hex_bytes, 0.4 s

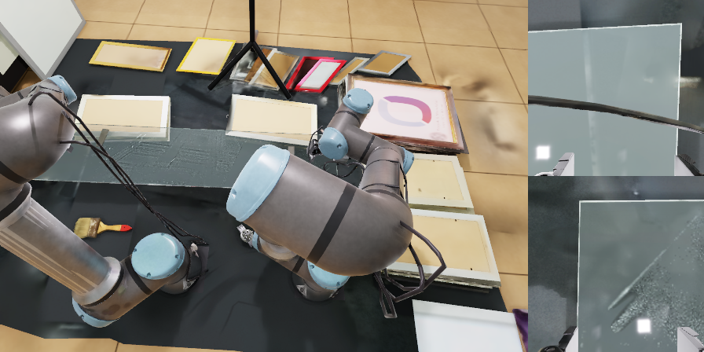R 236 854 511, -8 100 0, -99 -8 7, 88. L -707 856 544, 8 100 0, -99 8 7, 88. Camera 940, 2 89 46, 100 -2 0

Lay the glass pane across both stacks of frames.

6D182280A8008008000026F28257FE800800800013
